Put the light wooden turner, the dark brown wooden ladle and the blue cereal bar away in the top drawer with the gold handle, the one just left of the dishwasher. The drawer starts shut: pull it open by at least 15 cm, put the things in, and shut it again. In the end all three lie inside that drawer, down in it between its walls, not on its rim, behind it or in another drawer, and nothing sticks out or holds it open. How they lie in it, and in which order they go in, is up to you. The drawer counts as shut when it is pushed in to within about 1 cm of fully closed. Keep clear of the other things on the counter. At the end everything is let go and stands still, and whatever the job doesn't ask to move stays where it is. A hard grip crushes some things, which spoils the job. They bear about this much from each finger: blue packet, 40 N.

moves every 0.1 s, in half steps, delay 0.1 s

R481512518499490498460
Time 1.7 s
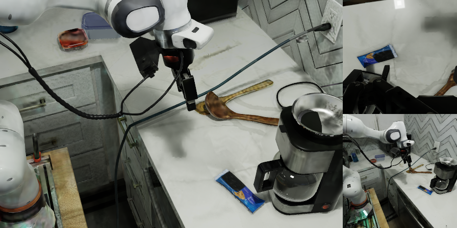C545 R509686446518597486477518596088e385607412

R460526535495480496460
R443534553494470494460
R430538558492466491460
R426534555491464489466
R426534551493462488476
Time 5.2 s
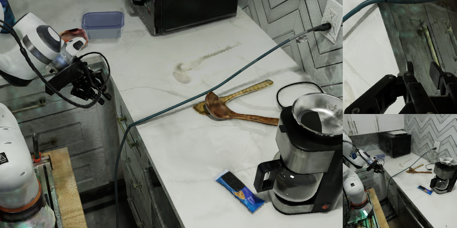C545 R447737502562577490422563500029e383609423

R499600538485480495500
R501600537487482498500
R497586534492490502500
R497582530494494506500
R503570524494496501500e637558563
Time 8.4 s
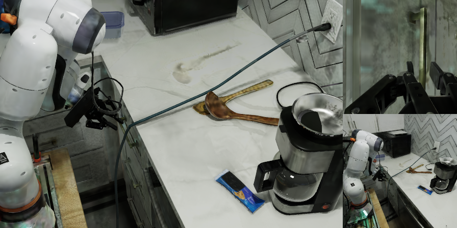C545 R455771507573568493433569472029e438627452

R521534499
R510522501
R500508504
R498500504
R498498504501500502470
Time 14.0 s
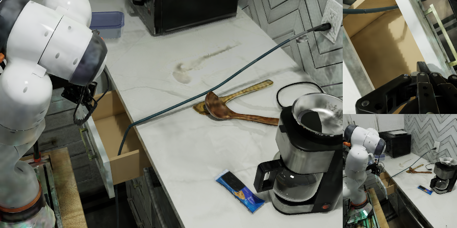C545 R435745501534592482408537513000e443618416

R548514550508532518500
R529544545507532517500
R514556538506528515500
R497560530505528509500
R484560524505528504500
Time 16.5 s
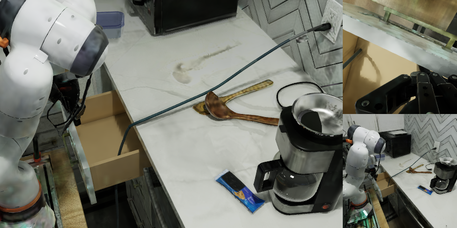C545 R421759497511596475433526570000e442619425

R474494504
R480494505
R483494507
R483496507
R485496506
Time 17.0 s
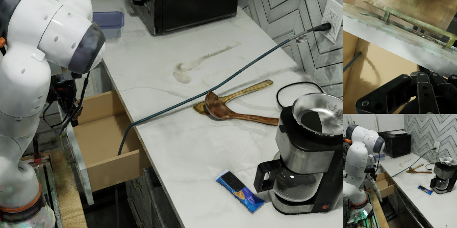C545 R419759497511596475434526570000e441618426

R487496505
R490498503
R495498503
hold
hold
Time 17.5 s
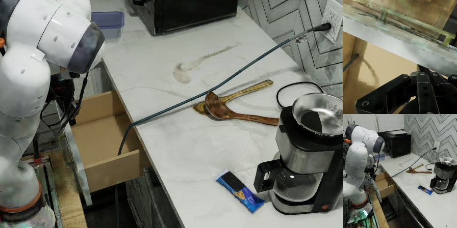C545 R417758497510597476434524571000e441618424

hold
R517456509504508500500
R532412516509518499500
R553376520511526498500
R569358522512532500500
R584362527512540500540
R590372530514546501540
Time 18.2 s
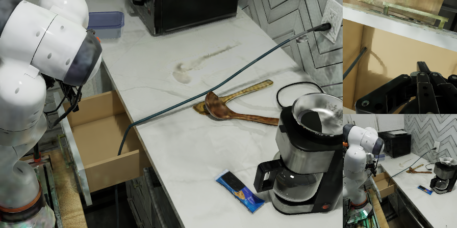C545 R422742501509598481444521580001e441617413

R595404530511552498540
R595432527507554496540
R595456527504554495540
R598468528502556492540
R603474529499556491540
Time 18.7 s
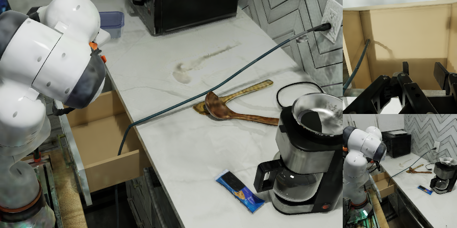C545 R436728507504599489473512595046e443619403

R607476532499556491537
R610476533500556488527
R610476537500556488518e459472552
R610478540500556488509e456472559
R611478539500558488500
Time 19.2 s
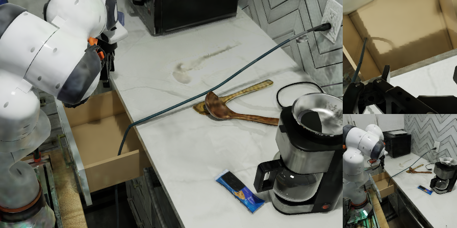C545 R451724513501600491508509599088e441617406

R612478540500556488500
R611476541500556488500
R611476541500556488500
R611476539500556488500
R614476535500556488500
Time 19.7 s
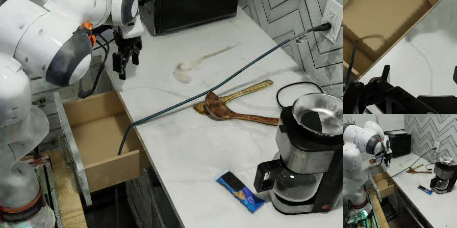C545 R467722519500600493543506590088e437615415

R613476530498556489500e488500565
R612478529498556489500e506510557
R611480527499556491500
R609484524499556491500
R608490517499558494500
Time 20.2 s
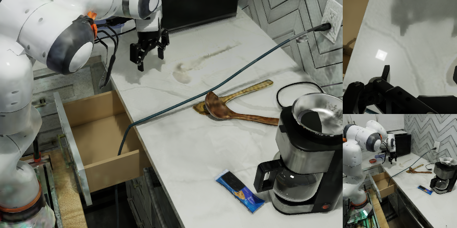C545 R484720526503600495572501570088e437616424

R609500515498556497500
R609510512497556499500
R611520511498556501500
R611526511498556501500
R613530510497556502500
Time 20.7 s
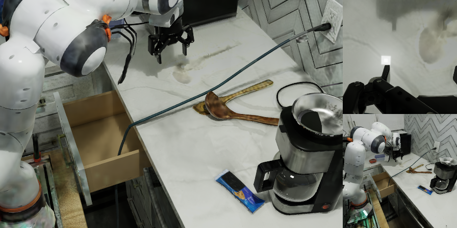C545 R502718530505600499592496539088e444620429

R615532509497556502500
R615534509497556502500e560566550
R615534509496556500500e554568556
R615534509496556500500
R610534509497556502500
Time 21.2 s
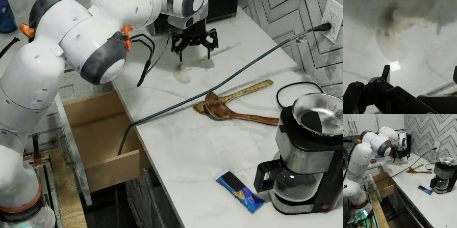C545 R520721533506600501600494505088e452629434

R610534509497556502500
R613536507495556503500e541586573
R615540509495556503500e536592581
R611540511497556502500
R603536513497552502500
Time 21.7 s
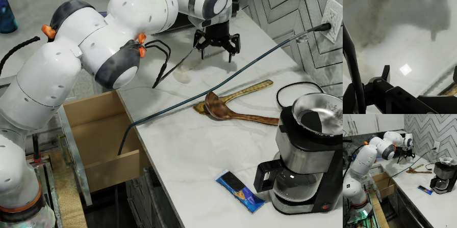C545 R539723535506600503595495469088e458639443

R592534510495546503500
R578528510494538501500
R554524510493524500500
R545522508493518500500
R539522503493516500500
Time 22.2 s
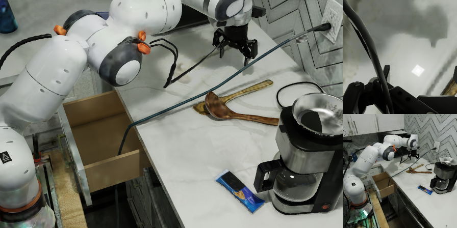C545 R552726538505600504584498446088e459651456

R538520498491516501500
R535520496490514499500
R531520501490512499500
R525522504491510496500
R522522506491508496500e521614520
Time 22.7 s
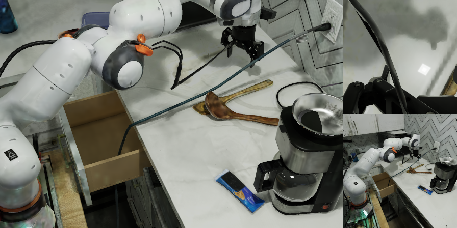C545 R558727538504600505577500436088e460662462

R517524506490504494500
R509522504488500495500
R501520502486496496500
R496516498486496499500
R496512493487496501500
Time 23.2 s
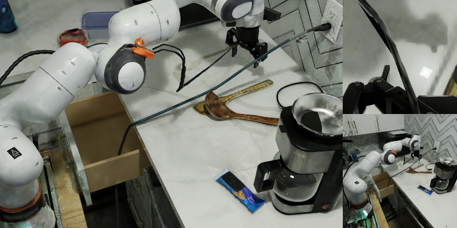C545 R562728539506600506574499432088e462672464

R498506497489498502500
R501498502493498500500
R501490506
R503488505
R504490502
